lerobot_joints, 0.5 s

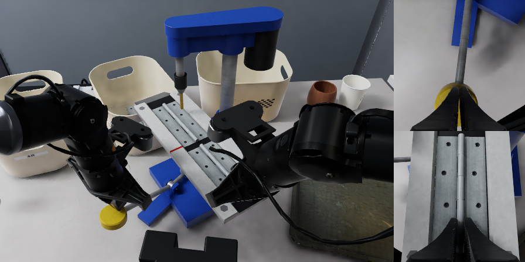R joints 64 70 -49 -20 46 40, 200 -82 191, 47 26 -84, 47 -88 -1, 7. L joints -47 89 -59 0 60 -2, 227 120 122, 10 -8 -99, -60 -80 0, 0. Camera -116 6 597, 73 -5 -68, -7 -100 0
{"right_j1.pos": 64.3, "right_j2.pos": 70.0, "right_j3.pos": -49.1, "right_j4.pos": -20.3, "right_j5.pos": 45.9, "right_j6.pos": 39.7, "right_grip.pos": 7, "left_j1.pos": -46.8, "left_j2.pos": 88.8, "left_j3.pos": -59.5, "left_j4.pos": 0.2, "left_j5.pos": 59.8, "left_j6.pos": -1.7, "left_grip.pos": 0}

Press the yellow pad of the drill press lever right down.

{"right_j1.pos": 57.6, "right_j2.pos": 80.7, "right_j3.pos": -58.0, "right_j4.pos": -16.0, "right_j5.pos": 43.6, "right_j6.pos": 30.8, "right_grip.pos": 0, "left_j1.pos": -46.8, "left_j2.pos": 88.8, "left_j3.pos": -59.5, "left_j4.pos": 0.2, "left_j5.pos": 59.9, "left_j6.pos": -1.8, "left_grip.pos": 0}
